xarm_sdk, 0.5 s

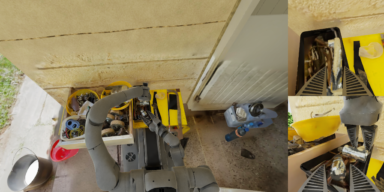R 464 46 103, 78 55 -29, 58 -82 0, 58. L 614 33 111, 41 -3 -91, -15 -99 -4, 40. Camera 5 53 1199, 50 -1 -87, -6 -100 -2
right.set_servo_cartesian([464.0, 46.2, 103.5, -179.3, -73.2, 34.7])
right.set_gripper_position(409)
left.set_servo_cartesian([614.5, 33.3, 110.7, -177.8, -24.1, -9.3])
left.set_gripper_position(281)

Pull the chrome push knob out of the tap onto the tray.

right.set_servo_cartesian([460.0, 42.9, 111.5, -179.1, -73.3, 34.5])
right.set_gripper_position(427)
left.set_servo_cartesian([610.8, 34.3, 119.3, -177.8, -23.3, -9.5])
left.set_gripper_position(297)
